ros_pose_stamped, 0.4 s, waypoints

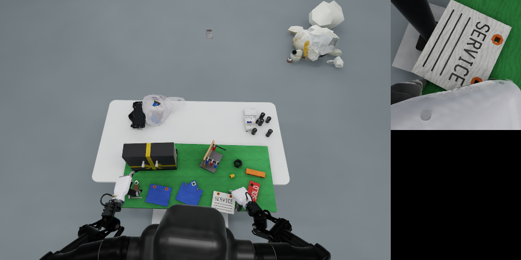R 252 -232 42, -14 47 -87, 95 30 0, 86, tips -57 92 190, -58 193 200, -63 120 151, -83 124 141, -103 129 132. L 315 281 163, 40 -65 -64, 92 27 29, 91, tips 33 88 185, 33 209 191, 43 126 146, 64 131 139, 85 135 132. Camera 34 -18 1286, 47 1 -88, 4 -100 1
right_pose: {position: {x: 0.2519, y: -0.2320, z: 0.0415}, orientation: {x: -0.572, y: -0.780, z: -0.152, w: 0.204}}
right_gripper: {position: 0.0859}
right_thumb: {thumb_x: -0.0570, thumb_y: 0.0924, thumb_z: 0.1900}
right_index: {index_x: -0.0575, index_y: 0.1930, index_z: 0.1999}
right_middle: {middle_x: -0.0631, middle_y: 0.1197, middle_z: 0.1506}
right_ring: {ring_x: -0.0832, ring_y: 0.1245, ring_z: 0.1408}
right_little: {little_x: -0.1034, little_y: 0.1293, little_z: 0.1318}
left_pose: {position: {x: 0.3149, y: 0.2812, z: 0.1632}, orientation: {x: 0.588, y: 0.689, z: -0.131, w: 0.403}}
left_gripper: {position: 0.0910}
left_thumb: {thumb_x: 0.0331, thumb_y: 0.0884, thumb_z: 0.1849}
left_index: {index_x: 0.0333, index_y: 0.2087, index_z: 0.1906}
left_middle: {middle_x: 0.0429, middle_y: 0.1264, middle_z: 0.1464}
left_ring: {ring_x: 0.0644, ring_y: 0.1313, ring_z: 0.1394}
left_little: {little_x: 0.0854, little_y: 0.1348, little_z: 0.1322}

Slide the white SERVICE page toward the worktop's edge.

right_pose: {position: {x: 0.2423, y: -0.2278, z: 0.0407}, orientation: {x: -0.586, y: -0.768, z: -0.157, w: 0.207}}
right_gripper: {position: 0.0835}
right_thumb: {thumb_x: -0.0571, thumb_y: 0.0919, thumb_z: 0.1901}
right_index: {index_x: -0.0575, index_y: 0.1932, index_z: 0.1998}
